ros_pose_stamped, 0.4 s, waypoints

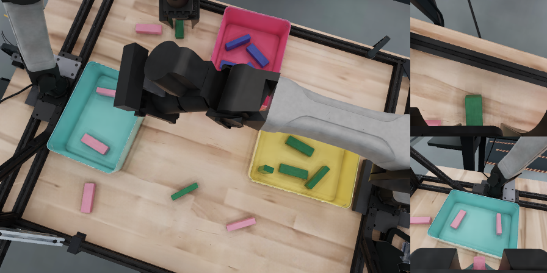R -12 156 190, -15 80 -58, 98 20 2, 12. L 280 196 23, 28 5 -96, 29 -96 3, 55. Camera -119 1 710, 16 5 -99, 31 -95 0
right_pose: {position: {x: -0.0124, y: 0.1562, z: 0.1901}, orientation: {x: -0.561, y: -0.691, z: -0.297, w: 0.347}}
right_gripper: {position: 0.0117}
left_pose: {position: {x: 0.2796, y: 0.1964, z: 0.0233}, orientation: {x: -0.979, y: -0.148, z: -0.143, w: 0.004}}
left_gripper: {position: 0.0555}

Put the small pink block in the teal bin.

right_pose: {position: {x: 0.0101, y: 0.2162, z: 0.1601}, orientation: {x: -0.602, y: -0.625, z: -0.350, w: 0.353}}
right_gripper: {position: 0.0000}
left_pose: {position: {x: 0.2828, y: 0.2058, z: 0.0173}, orientation: {x: -0.976, y: -0.160, z: -0.144, w: 0.020}}
left_gripper: {position: 0.0550}
